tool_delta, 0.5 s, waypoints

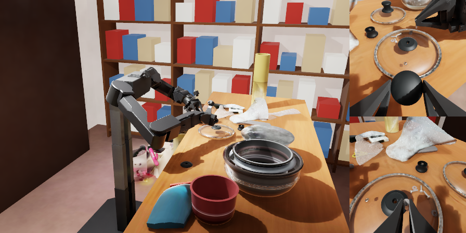R 244 666 1750, 69 38 62, 68 -3 -73, 8. L 155 669 1897, 57 50 -65, -75 0 -66, 46. Base. Camera 758, 0 34 94, 100 0 0

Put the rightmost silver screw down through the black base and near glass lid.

R501479517499504505493 L500500500500500500493 B500500500
